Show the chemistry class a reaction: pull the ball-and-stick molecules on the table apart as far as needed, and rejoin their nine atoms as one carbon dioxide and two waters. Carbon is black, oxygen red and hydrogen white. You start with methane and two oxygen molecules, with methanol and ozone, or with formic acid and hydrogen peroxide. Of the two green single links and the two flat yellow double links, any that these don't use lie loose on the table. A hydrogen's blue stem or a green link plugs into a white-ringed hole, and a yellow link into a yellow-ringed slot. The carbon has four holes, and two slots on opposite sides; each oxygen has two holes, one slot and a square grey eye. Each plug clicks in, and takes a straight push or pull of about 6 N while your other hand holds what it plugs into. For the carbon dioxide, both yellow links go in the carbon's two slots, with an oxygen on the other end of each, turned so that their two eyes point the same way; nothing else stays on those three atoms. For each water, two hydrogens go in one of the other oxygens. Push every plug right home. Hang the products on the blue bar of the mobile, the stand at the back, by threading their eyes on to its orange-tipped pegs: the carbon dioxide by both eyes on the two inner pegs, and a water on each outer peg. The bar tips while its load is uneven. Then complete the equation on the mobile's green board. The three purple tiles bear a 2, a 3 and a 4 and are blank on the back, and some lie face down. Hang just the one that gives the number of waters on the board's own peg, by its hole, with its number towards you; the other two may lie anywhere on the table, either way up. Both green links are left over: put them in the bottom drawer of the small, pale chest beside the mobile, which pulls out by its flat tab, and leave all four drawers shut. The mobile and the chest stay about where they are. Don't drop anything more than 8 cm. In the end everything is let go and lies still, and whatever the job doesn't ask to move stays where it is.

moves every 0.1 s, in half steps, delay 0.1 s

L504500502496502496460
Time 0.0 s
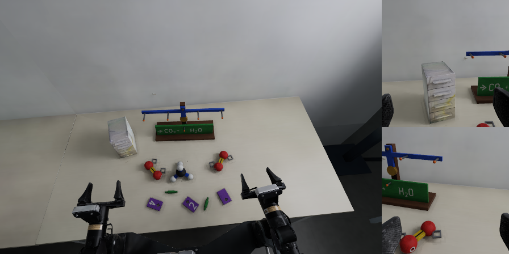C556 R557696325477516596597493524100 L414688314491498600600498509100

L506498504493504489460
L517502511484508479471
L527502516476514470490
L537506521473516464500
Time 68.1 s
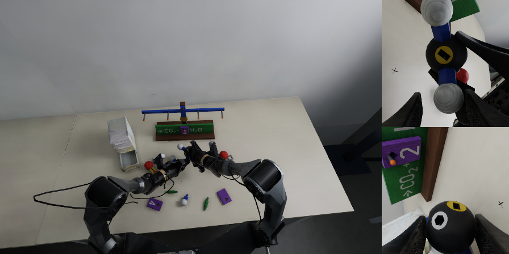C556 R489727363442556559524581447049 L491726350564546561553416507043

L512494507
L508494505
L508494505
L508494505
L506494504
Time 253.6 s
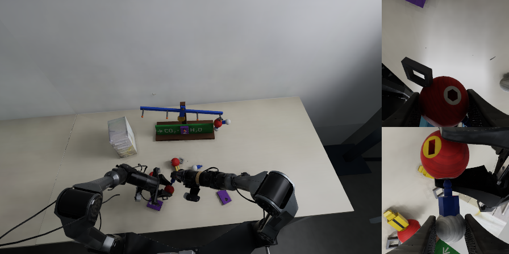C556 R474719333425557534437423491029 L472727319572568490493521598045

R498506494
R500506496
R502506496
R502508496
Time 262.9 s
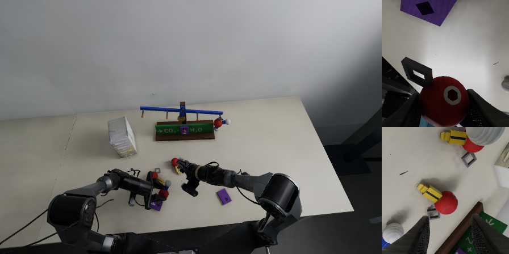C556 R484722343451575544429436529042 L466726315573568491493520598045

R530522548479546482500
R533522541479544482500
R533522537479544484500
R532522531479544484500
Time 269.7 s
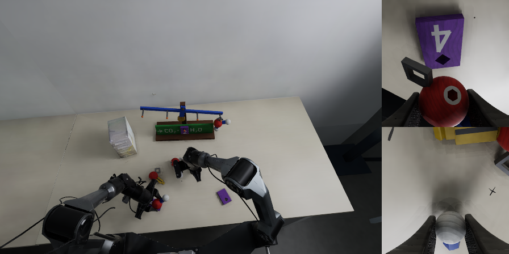C556 R499743352509598518473485595029 L458734304544589487541494591045

L477504512537538519490
L479502516537538517490
L483500519537538517490
R500488500 L484498523537538517490
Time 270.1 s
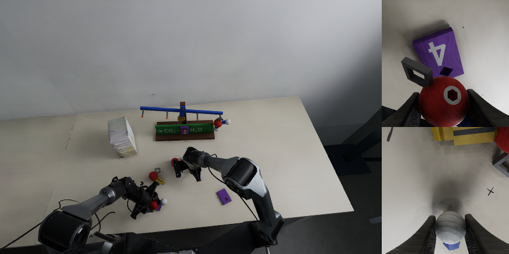C556 R498743352509598518472485595029 L455736303534594492558486580045

R500476500502498500490 L486496525537538517490
R500466506508494505490 L488492527537540515490
R497462510512490507490 L492490529537540513490
R495470512517484509490 L496486532539540511490
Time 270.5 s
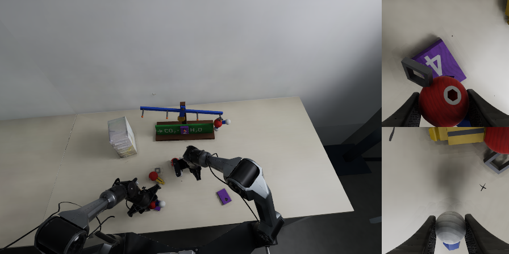C556 R498739352508598520472483594029 L453736304525597499575481563045

R497484514519478510490 L498484532539540511490
R493490513523474512490 L502482532539540511490
R489490511523472514490 L503480534539540511490
R487488507523472514490 L507476535539540509490
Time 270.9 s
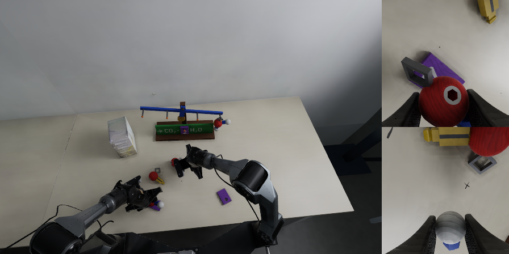C556 R497735354499595530464472589029 L451736306519598510588478542045

R486486503523472514490 L511474535539540509490
R484486499523470516490 L515472533540540507490
R483486493521470516490 L519472534540542505490
R479486486519468517490 L530474532538544503490
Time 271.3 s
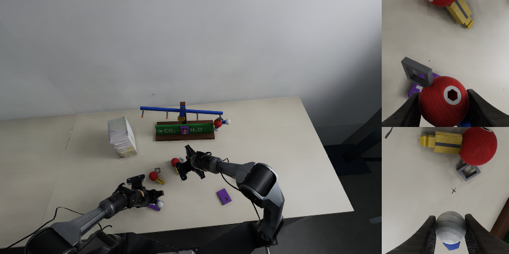C556 R494731355484590541453457577029 L451734309517596524597479515045

R479484482519468515490 L540478531536544501490
R480484476517468517490 L548480532536544499490
R478484470517468517490 L552482530536544497490
R479484464515468517490 L554486528536546499490
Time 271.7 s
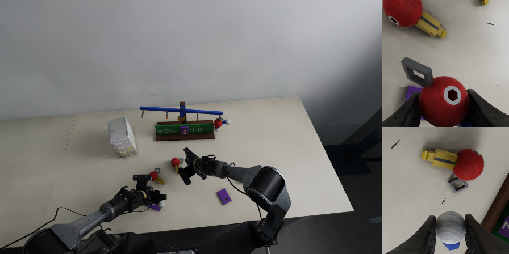C556 R491728352469584545446445564029 L456732311522591534597481488045

R479484460513468517490 L554488526534544499490
R480484452511466519490 L552486524534542499490
R480484446511466519490 L550484524536540499490
R483484440509466519490 L550484524536540501490
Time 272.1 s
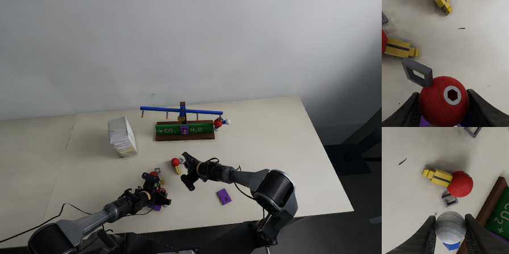C556 R488725347456578544442437552029 L461733313529587540592486464045

R485484439509466519490 L548484522538538501490
R485484433506466521490 L548480522540538501490
R485484429507464519490 L547480520540538503490
R490484423505464518490 L545478519542538505490
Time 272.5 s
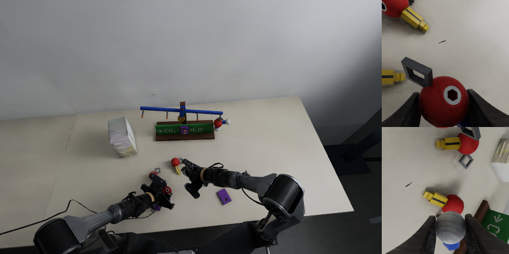C556 R486721337439569538441428536029 L467733315537580547580498440045

R492484419502466520490 L543476519542536505490
R497484413500466520490 L539474519544532505490
R499484412500466520490 L539474519544532505490
R501484408500464520490 L537472519544530507490
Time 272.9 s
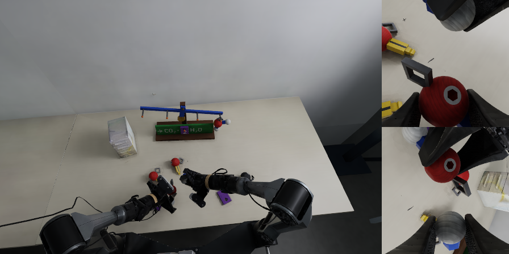C556 R485719326428563529443422526029 L471732317542574553568514428045

R503484404498464520490 L535472517544528507490
R507484406496466520490 L531470516544526507490
R508486416497470518490 L527472516540522507490
R509490431497476514490 L523472514534518505490
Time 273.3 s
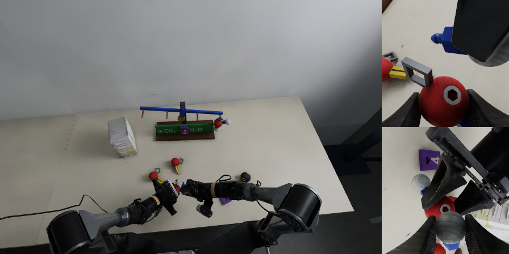C556 R485715313418554516448416515029 L475731319547566559552533422045

R508492444497480512490 L523472514536518505490
R508494454495482510490 L523470512540520507490
R504498470495486508490 L523466512543522509490
R503502484496490506490 L523464512547522512490
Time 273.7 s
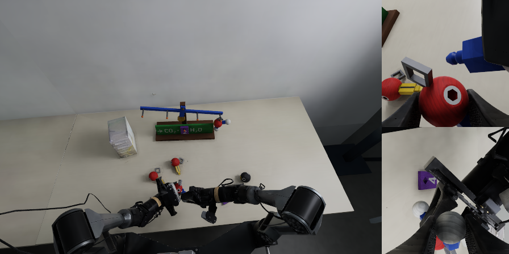C556 R485713306413549508451413510029 L477729320550559563539549423045

R503506490496494502490 L521464512547520512490
R503510490494496500490 L519464512547518514490
R501510490494496500490 L515468511534512507490
R501508490494496500490 L513468509534510507490
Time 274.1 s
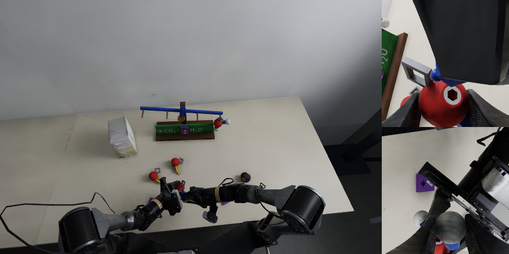C556 R485713306413548506452413509029 L480726321553549569522571432045

R501506490494496502490 L513466507535510509490
R501506490494496502490 L512470507532508506490
R501504490494498502490 L510470507528506504490
R501504492 L508472507524506500490
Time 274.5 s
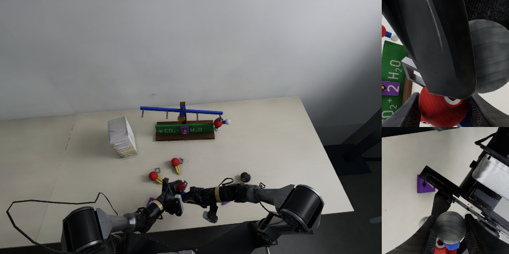C556 R485713306412548505453412509029 L481724322554545571513579441045

R502504494 L508474507518504497490
R502504494 L508478507512502495490
R502504496 L508480505508500495490
R502504496 L508480505508500495490
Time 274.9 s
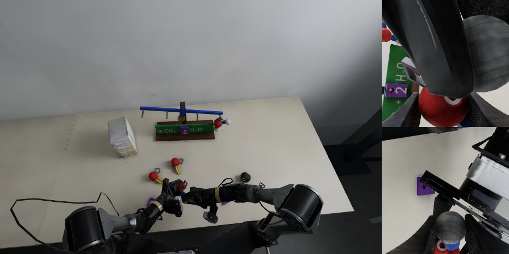C556 R485713305412548504453412510029 L480724322554542573510583445045

L508480505508500495490
L508480505507500492490
L506482504507500492490
L504488504504498494490
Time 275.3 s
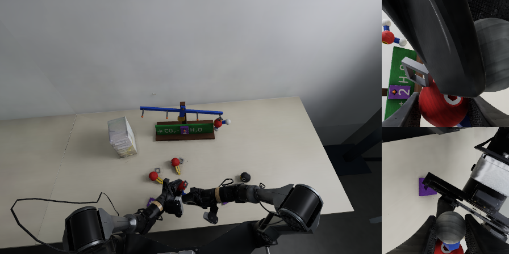C556 R486714305412548504453413511029 L481722322555540573510584447045

L504492502
hold
hold
hold
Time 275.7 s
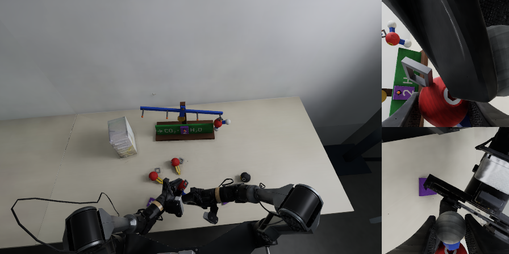C556 R486714305412548504453413511029 L481721323556537574512585448045

R496502506500502500490
R493506510500506498490
R493506512
R495504512
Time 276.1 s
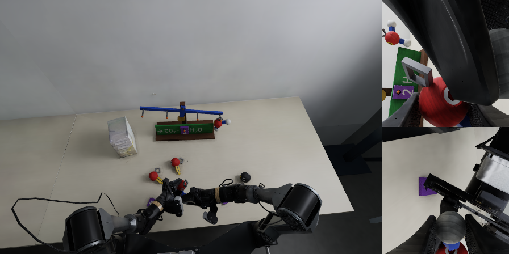C556 R485714305412548504453413512029 L481721323555538574512585448045

R497502510
R497500508
R497500508
R497500508
R497500508
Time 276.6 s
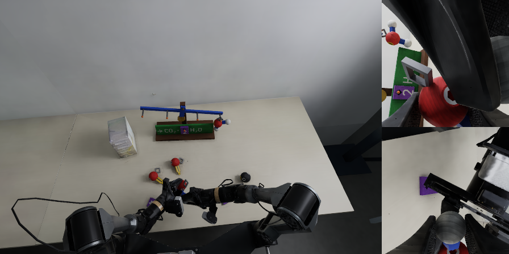C556 R485715305413548505452413512029 L482721323556537574512585448045

R497498508
R498498506
R498498504
hold
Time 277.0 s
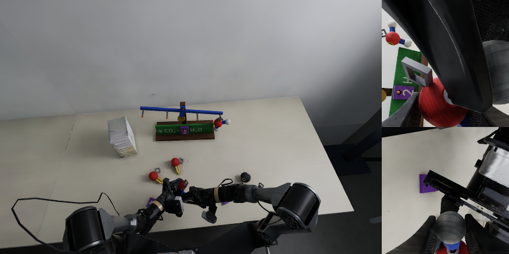C556 R485715306413549506452413512029 L482721323556537574512585448045

hold
R500498502498498500490
R502498504
R500498504
R500500504
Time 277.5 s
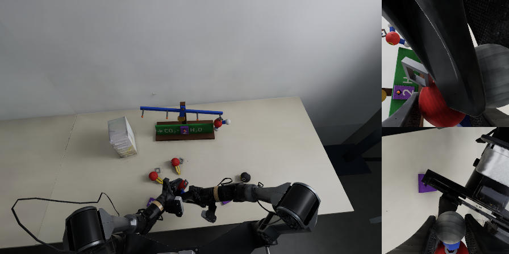C556 R485715307413549505452413512029 L482721323556537574512585448045

R500500506
R499500508
R500498506
hold
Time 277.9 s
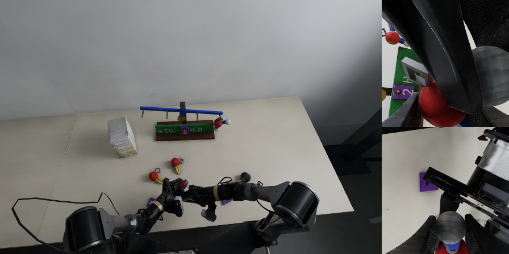C556 R485715308413550505451414512029 L481721323555538574512585448045

hold
hold
hold
hold
hold
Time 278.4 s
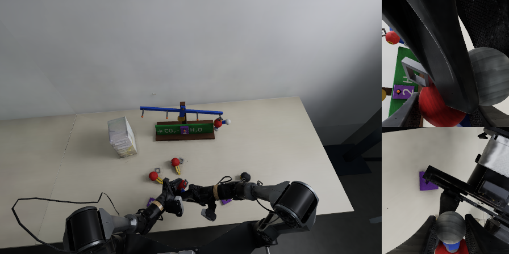C556 R485715308413550505451414512029 L481721323555538574512585448045

hold
R498498502500496502490
R498500506502494502490
R497500510
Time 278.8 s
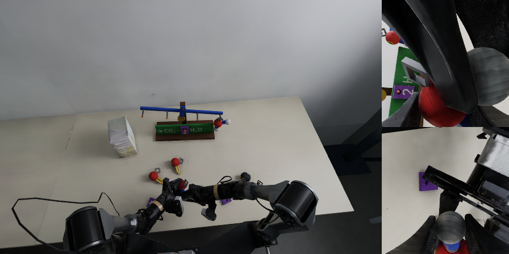C556 R485715308413549504452413512029 L481721323555537574512585448045

R497500510
R496502520504502500490 L506500494500504500490
R498502532504508498490 L513498487500508502490
R502504548504514494490 L522498478500514502490
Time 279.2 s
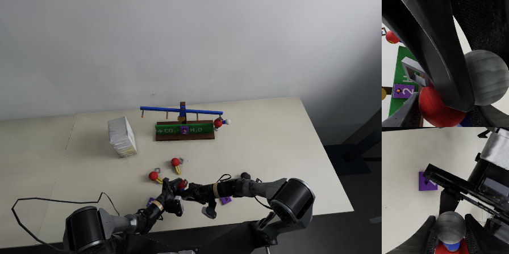C556 R484716309413549502452413511029 L481721323555538575513585448045

R505508567505522492490 L533496468502520502490
R508508573505526492490 L537496463502524502490
R514510581507530490490 L542496453502528502490
R512508577507528490490 L542496455502528502490
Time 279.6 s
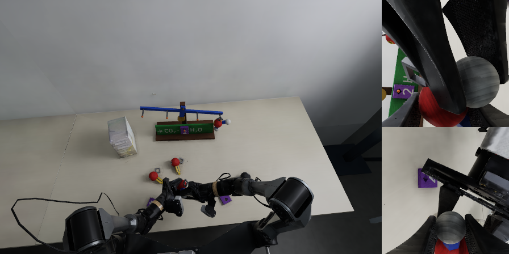C556 R484716311413549503452413512029 L481721323555538575513585448045

R512508575507526492490 L542496455502526502490
R510506559504520494490 L533496464502520502490
R507504543504516496490 L524498472500516502490
R505502535504512496490 L520498477500512500490
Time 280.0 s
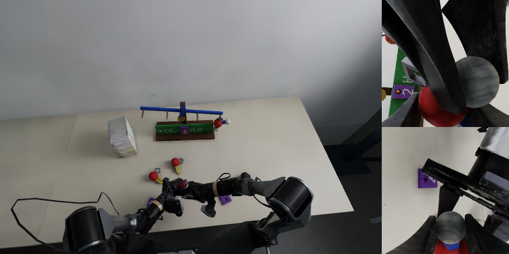C556 R484716311413549503452413512029 L481721323555538574512585448045

R504500526504510496490 L515498481500510500490
R502502522504508496490 L513498485500508500490
R503502518504506496490 L511500489500506500490
R501502514504504498490 L507500490
R499500508504502498490 L505500492500504500490
R500500502504500498490 L502500496500502500490
R498500498504500500490 L500500498500500500490
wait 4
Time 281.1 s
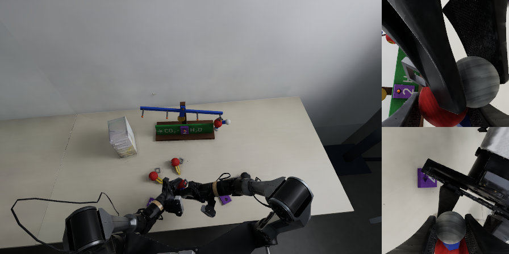C556 R484716311413549503452413512029 L481721323555537575513585448045

hold
hold
hold
hold
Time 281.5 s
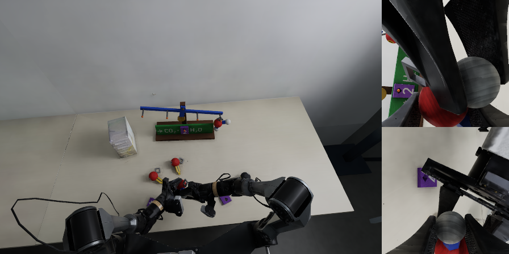C556 R484716311413549504452413511029 L481721323555538575513584448045

hold
R500498502500500500516 L500500500
R498498500500500500516
R512492501500500500512 L497496510500496498490
R528484502 L492494521500490496490
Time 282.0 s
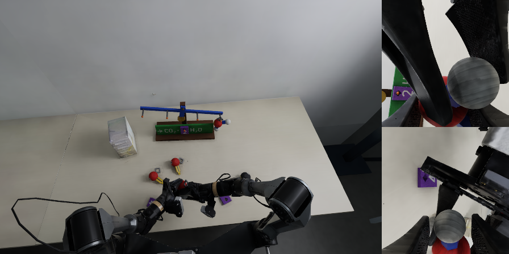C556 R484715311413548504452413510043 L482721322556538574512585448045

R549480510500504498500 L489486543501480492490
R567480513500506496500 L485478561503472488490
R559488537507514492521 L478476575503464486490
R544498556511520491521 L472476578503462486490
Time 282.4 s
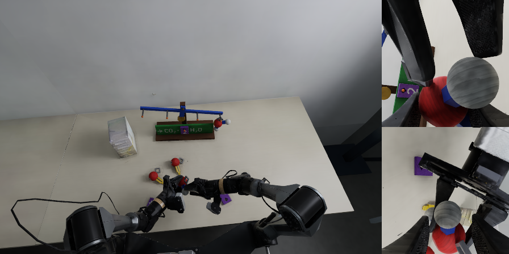C556 R492710315413548510453412508053 L482718328551534579520584450045

R527506546509518491510 L475482562503470490490
R525510560511522489500 L471484560503472490490
R526504576515528489500 L469482562503470490490
R522502574515526491500 L471484558503472490490
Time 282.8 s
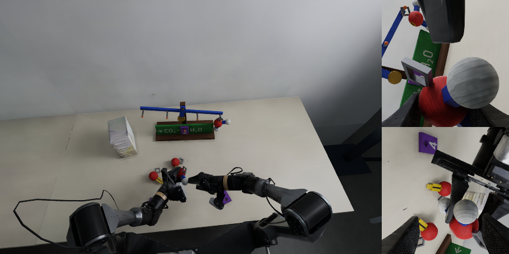C556 R495711322416551520450414508063 L480716336543531585530583454045

R528502576515528489500 L467482560503470490490
R534504581513532487500 L463482561503468490490
R533504571511528487500 L466484556503472490490
R541506573509530485500 L462484555503470490490
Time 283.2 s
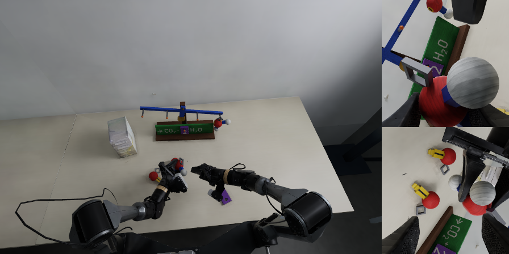C556 R500710334423552537446416508063 L478713343533528590541582460045

R546506576509532485500 L460484557503468488490
R543506565509528487500 L460486551503472490490
R551508564507530485500 L456484553503470490490
R559510567506532480500 L454484557503468488490
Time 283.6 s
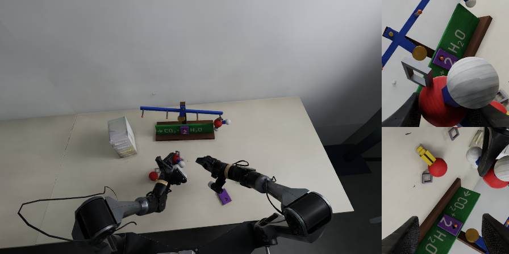C556 R507710345435555553441420512063 L474710351522525594551580467045

R552512558503528482500 L458486549503472490490
R560514555499528482500 L452486550503470488490
R568516555498532480500 L448486552503468488490
R559516545497528482500 L454488545503472490490
